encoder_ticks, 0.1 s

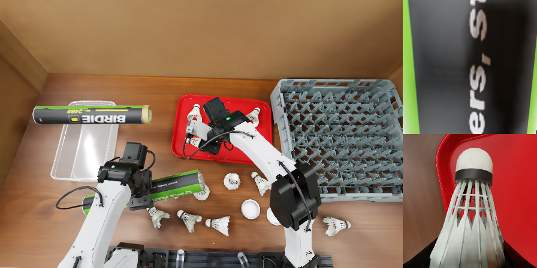R joints 31 125 104 -53 -15 -40, 388 43 97, 7 36 -93, 96 -28 -4, 41. L joints -2 75 54 -69 3 -104, 200 228 123, -1 -5 -100, 98 18 -2, 67. Camera 75 54 891, 41 0 -91, 3 -100 1
2403,3468,3228,1442,1875,1587,41,2022,2898,2658,1263,2080,867,67

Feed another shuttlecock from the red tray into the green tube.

2401,3456,3229,1439,1873,1590,36,2022,2898,2658,1263,2080,867,26
